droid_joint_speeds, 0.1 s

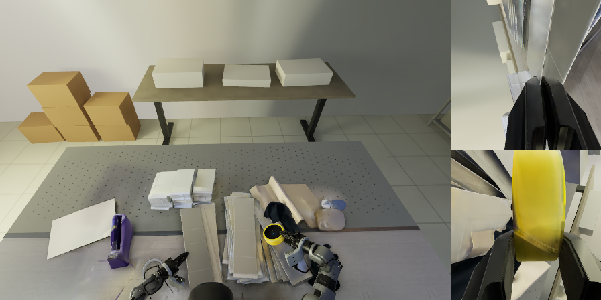R joints -23 -64 -14 36 -1 -72 66, 302 -265 141, 61 61 -51, 37 35 86, 28. L joints 7 47 8 -9 57 -49 -3, 271 136 51, 67 -71 -23, -6 26 -96, 1. Camera -47 -27 1015, 70 -1 -72, -3 -100 -1

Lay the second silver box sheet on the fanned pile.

[0.00, 0.00, 0.00, 0.00, 0.00, 0.00, 0.00, 0.85, 0.07, 0.37, 0.24, -0.49, -0.90, 0.21, -0.68, 1.00]
